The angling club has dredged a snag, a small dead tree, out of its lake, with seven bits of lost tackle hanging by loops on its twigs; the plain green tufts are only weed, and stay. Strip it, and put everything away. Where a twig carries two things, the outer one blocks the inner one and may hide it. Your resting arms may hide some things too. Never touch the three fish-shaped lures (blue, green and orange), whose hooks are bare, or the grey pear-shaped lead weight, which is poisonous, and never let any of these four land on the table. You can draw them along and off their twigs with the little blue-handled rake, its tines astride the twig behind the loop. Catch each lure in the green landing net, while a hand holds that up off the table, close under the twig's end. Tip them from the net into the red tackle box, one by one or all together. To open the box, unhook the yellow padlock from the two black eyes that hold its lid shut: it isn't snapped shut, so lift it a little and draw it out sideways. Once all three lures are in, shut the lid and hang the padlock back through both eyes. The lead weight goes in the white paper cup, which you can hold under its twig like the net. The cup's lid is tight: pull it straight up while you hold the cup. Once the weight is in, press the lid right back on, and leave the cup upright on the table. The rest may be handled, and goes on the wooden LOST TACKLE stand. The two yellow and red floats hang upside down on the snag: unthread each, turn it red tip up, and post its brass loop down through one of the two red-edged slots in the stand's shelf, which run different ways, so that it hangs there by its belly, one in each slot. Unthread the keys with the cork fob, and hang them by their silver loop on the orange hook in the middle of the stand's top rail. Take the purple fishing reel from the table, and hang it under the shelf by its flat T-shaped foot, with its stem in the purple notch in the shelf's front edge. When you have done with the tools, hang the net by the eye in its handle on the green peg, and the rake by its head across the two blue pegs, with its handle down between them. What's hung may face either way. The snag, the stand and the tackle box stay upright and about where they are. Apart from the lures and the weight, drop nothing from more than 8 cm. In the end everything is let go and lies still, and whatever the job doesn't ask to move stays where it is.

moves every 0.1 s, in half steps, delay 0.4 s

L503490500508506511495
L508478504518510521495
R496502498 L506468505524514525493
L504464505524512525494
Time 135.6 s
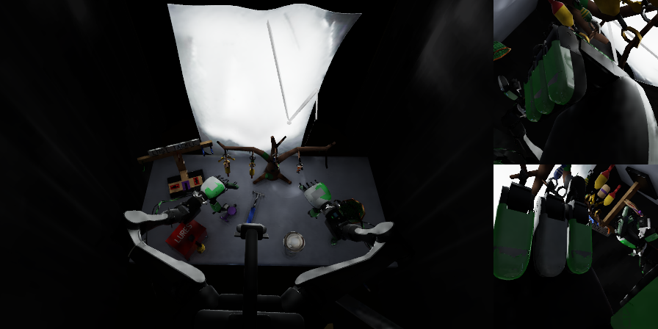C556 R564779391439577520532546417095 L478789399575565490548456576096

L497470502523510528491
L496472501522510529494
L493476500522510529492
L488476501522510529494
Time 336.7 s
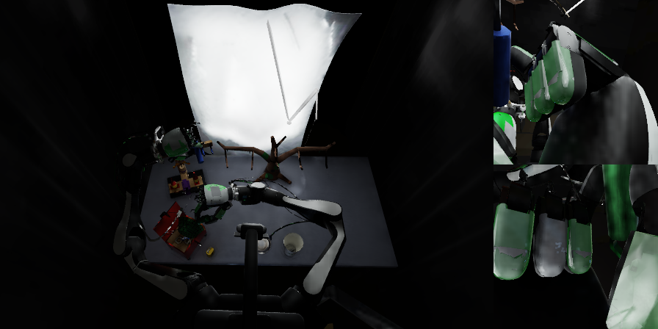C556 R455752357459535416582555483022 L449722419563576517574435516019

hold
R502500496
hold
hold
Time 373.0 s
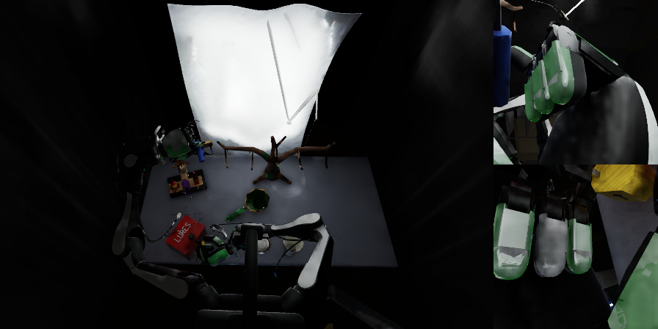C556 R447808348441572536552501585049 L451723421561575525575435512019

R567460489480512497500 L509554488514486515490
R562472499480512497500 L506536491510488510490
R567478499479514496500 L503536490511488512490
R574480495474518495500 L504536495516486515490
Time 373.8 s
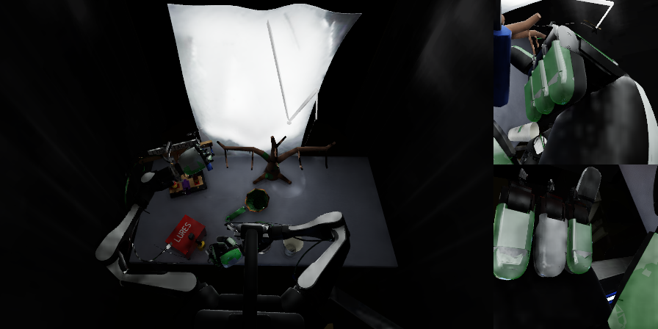C556 R464796345445578530560512579049 L454739421539574555584447511019

R577480489465520494500 L511546492514486519490
R574480489467520492500 L513546490513486518490
R572478489468520494500 L514546492514486519490
R569478488468522494500 L517550492513488520490
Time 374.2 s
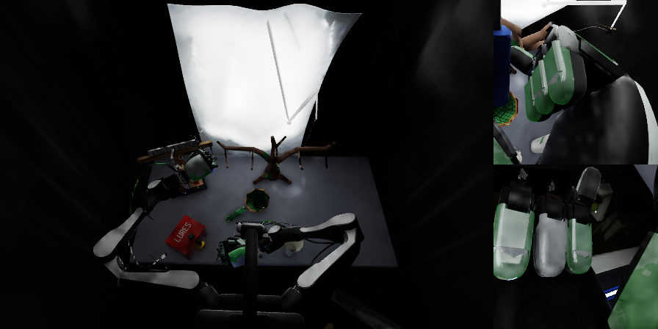C556 R475794343450584521568523570049 L455745421526569567588454513019

R567480489468522494500 L522554493512490519490
R564480489468520494500 L524556495513490518490
R563480490469520496500 L524558495513490518490
R562478493469522496500 L528564494512490519490
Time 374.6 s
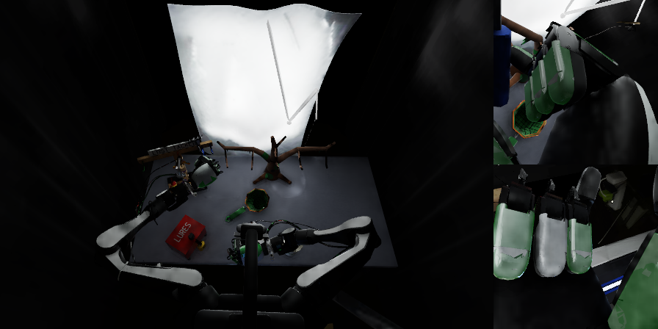C556 R488791342455589507578534553049 L455751421508561579592466517019

R562480493469522496500 L529566496512490519490
R559480496472522496500 L532576503512490519490
R558482497472522496500 L531582512513488518490
R538486497480514497500 L524564509507492510490
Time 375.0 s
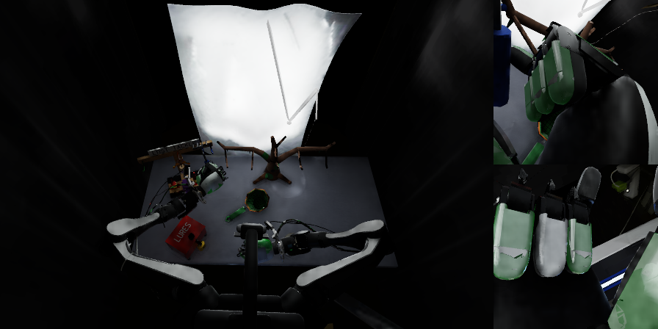C556 R500788340459591493585541533049 L457760421492550586595478522019

R540486500480514497500 L520536503
R549484498473518498500 L512508499
R560484500470522497500
R565484506472522496500 L498496501
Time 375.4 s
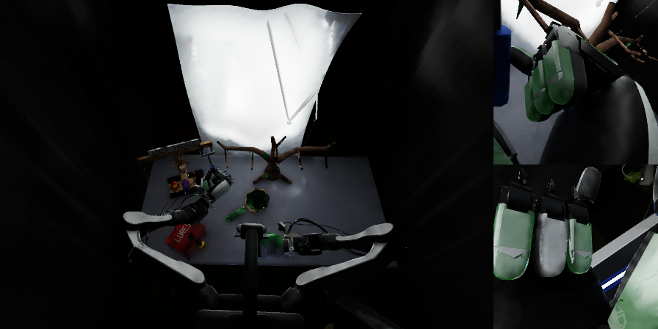C556 R510785339459589481589543512049 L461772423478538590595488529019

R567484509470522497500 L498496501
R571484514472522496500 L498496501
R578490521472522493500 L498496501
R581490521472520493500 L498496501
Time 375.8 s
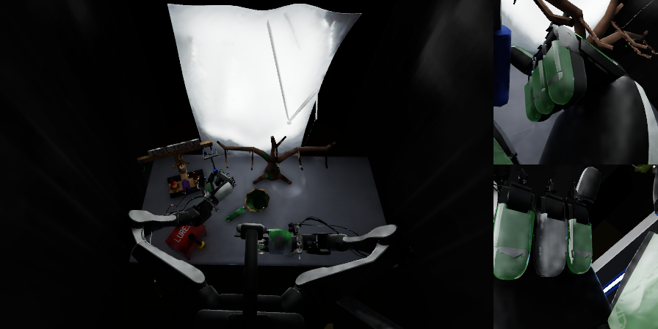C556 R519783339458585469590542493049 L463775422478539589595488529019

R582492523471518492500
R584492525471518492500 L498496501
R557494520485512494500 L498496501
R557498520485510494500
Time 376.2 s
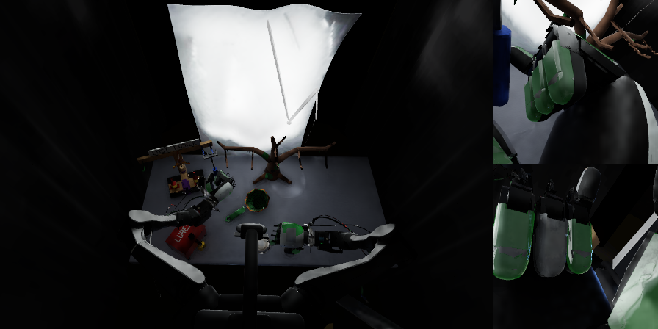C556 R532781339454577456588537471049 L463775423478539589595488529019

R565496516475510496500
R555500516482508496500
R557502520482510493500
R564504515472510493500
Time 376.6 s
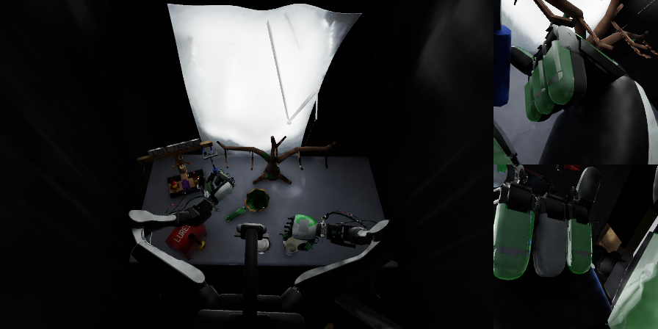C556 R544780342451570448586527456049 L463775423478539589595488529019

R551506514482506493500
R549508518487506492500
R546506511481508494500
R550508513481508494500
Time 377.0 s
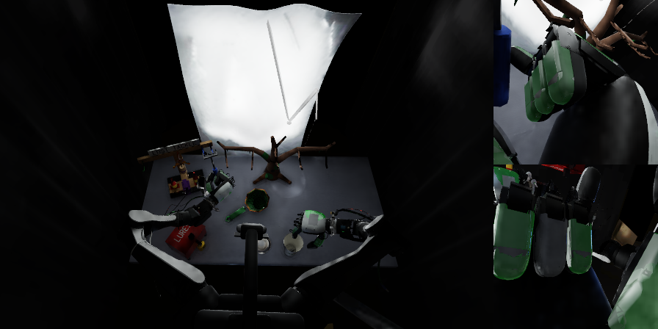C556 R555779345449562440583516447050 L463775423478539590595488529019

R533506510489506496500
R524506509492504496500
R522504506490504497500
R523506508490504497500
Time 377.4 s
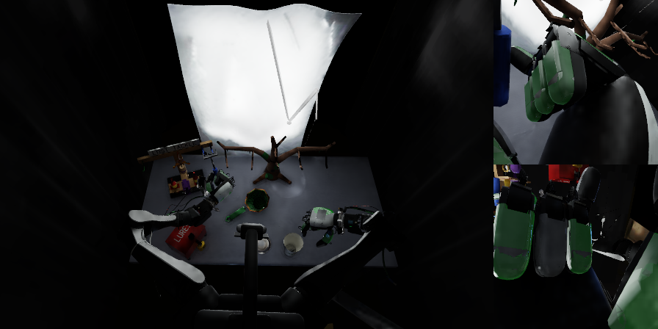C556 R564781347449556435580505441050 L463775423478539590595488529019

R522506506492504499500
R518504504493504498500
R515504504493504498500
R516504505493504498500
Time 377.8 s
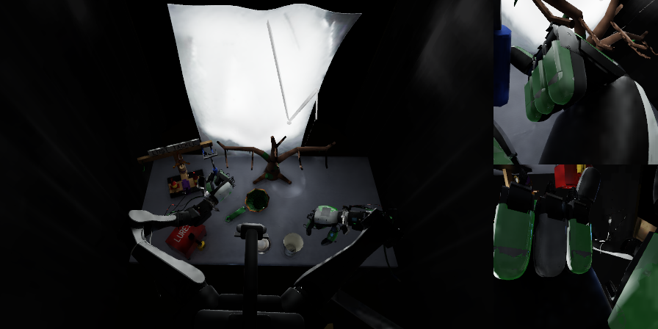C556 R569782348447552433578499438050 L463775423478539590595488529019

R516504505493502498500
R511502504
R505500504
hold
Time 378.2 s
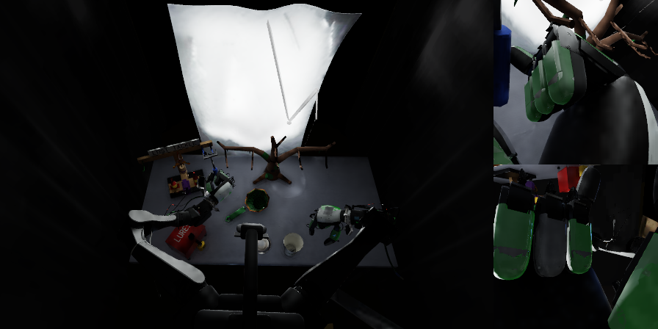C556 R572783349446549432576494436050 L463775423478538590595488529019

hold
hold
L492502519499500498490
L485502536
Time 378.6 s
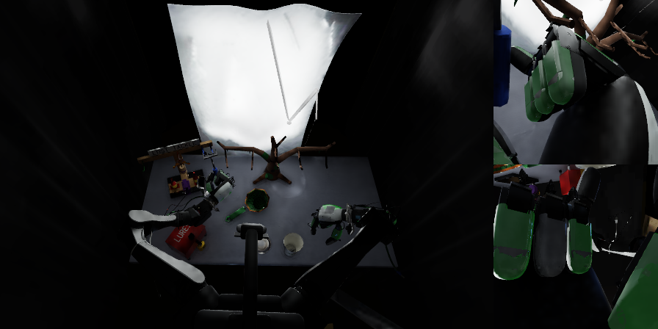C556 R574783350446548431576492435050 L463775423478538590595488529019

L484500532
L486502528500500500490
L490506527
L494506525
L491510522
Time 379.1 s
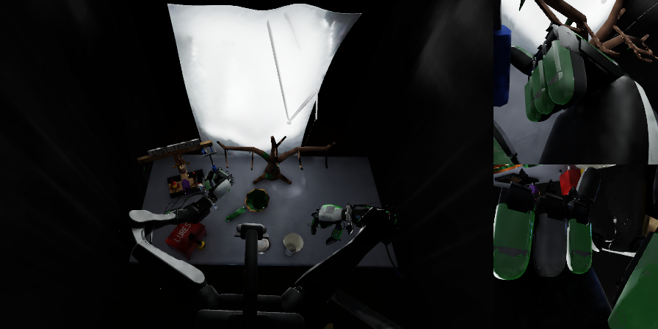C556 R574783350446548431576492435050 L461775427478539589595487529019

L495514514
L497518510
L499516506
L501518504
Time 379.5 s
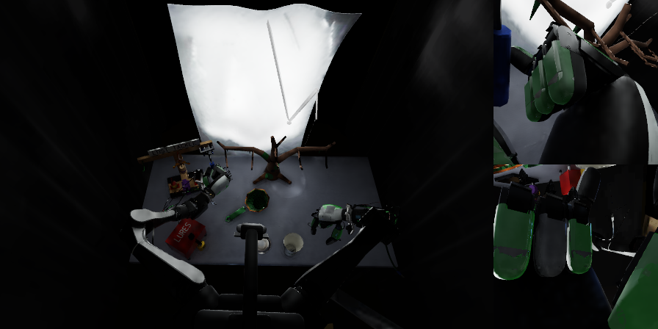C556 R574783350446548431576492435050 L459775431479539589595487528019

L501518502
L500520500
L500514500
L500508500
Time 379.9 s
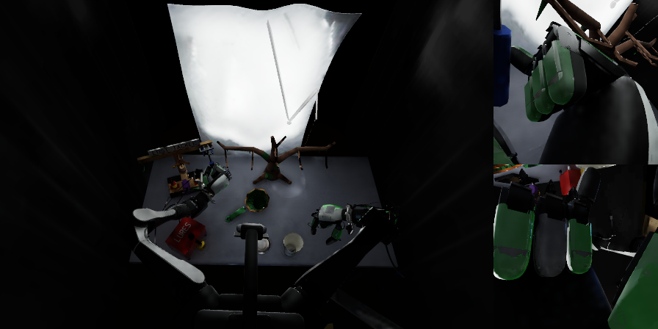C556 R574783350446548431576492435050 L459777433479539590595487528019

L500504500
hold
hold
hold
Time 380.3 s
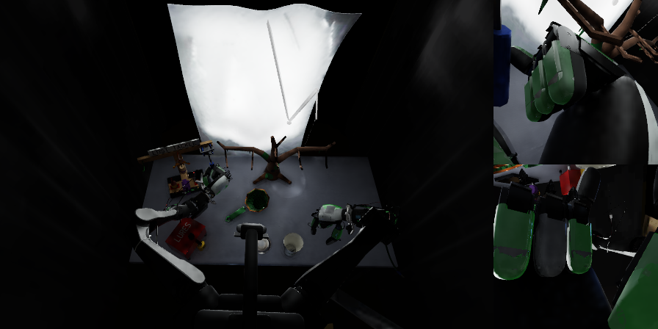C556 R574783350446548431576492435050 L459780434479539589595487528019

L502502499497500500530
L500502500498500501530
L499500498500500500523
L500500500500500500513
L500502500500500500509
L500502500498500501507
L499502498498500501506
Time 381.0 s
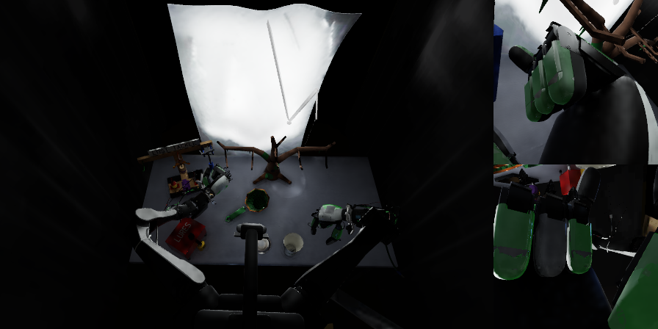C556 R574783350446548431576492435050 L459780434479540589595487528031

L499502498498500501505
L500502500500500500505
hold
hold
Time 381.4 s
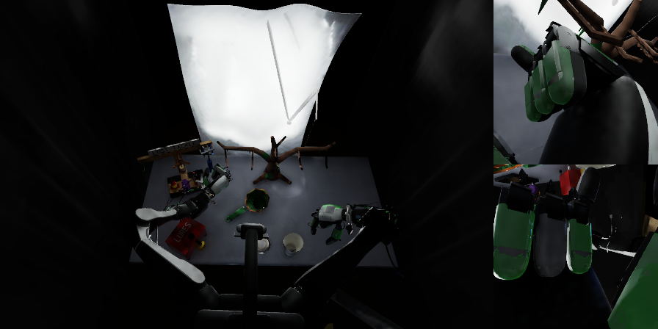C556 R574783350446548431576492435050 L459780434479539589595487528037

hold
hold
hold
hold
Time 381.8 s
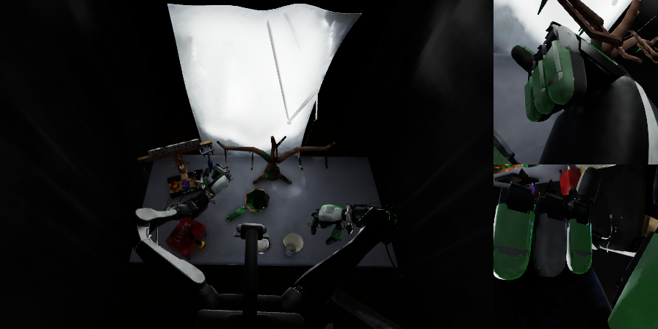C556 R574783350446548431576492435050 L459780434479539590595487528038

hold
hold
hold
hold
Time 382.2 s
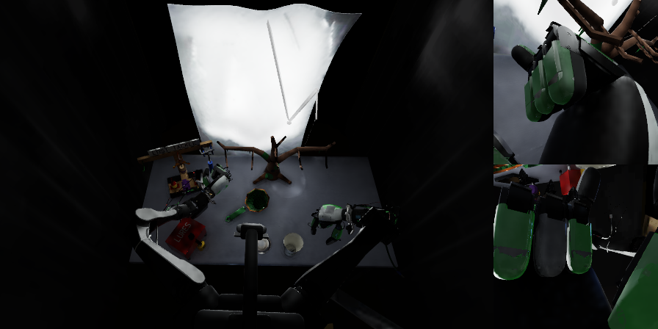C556 R574783350446548431576492435050 L459780434479539590595487528038

hold
hold
hold
hold
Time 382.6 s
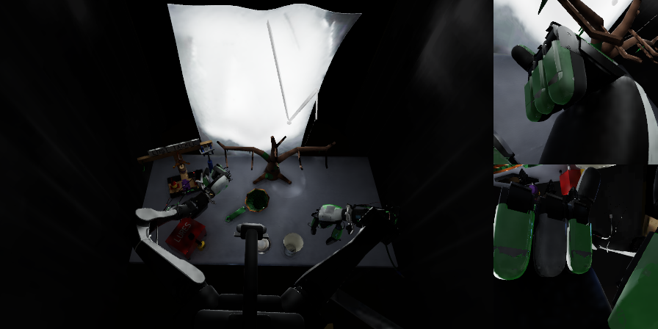C556 R574783350446548431576492435050 L459780434479539590595487528038

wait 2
L504492482
L508484464
L511480452
L508478451
L508490457492490489505
L510502463485482476505
L514514469480480470505
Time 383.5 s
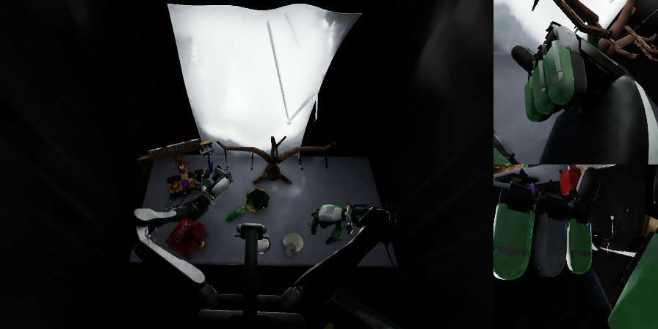C556 R574783350446548431576492435050 L460779430479539590595488528038

L520518473481480472505
L519520476481480472506
L524522475480480470505
L523520478483480470506
